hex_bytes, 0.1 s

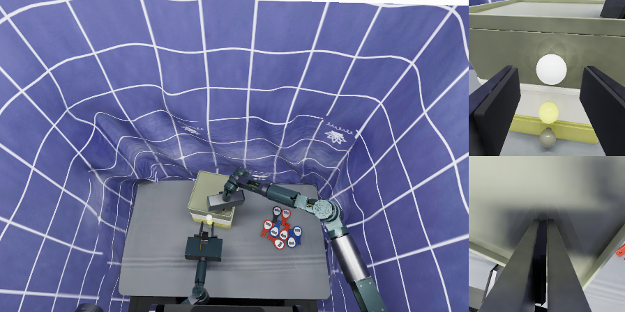R -36 1192 399, -12 99 7, 97 10 23, 0. L -105 1229 327, 6 25 97, 100 0 -6, 41. Camera 1414, 1 87 49, 100 -1 0

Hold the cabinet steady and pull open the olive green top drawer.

800800800800800800FFF7FF7FC8578008008007FD
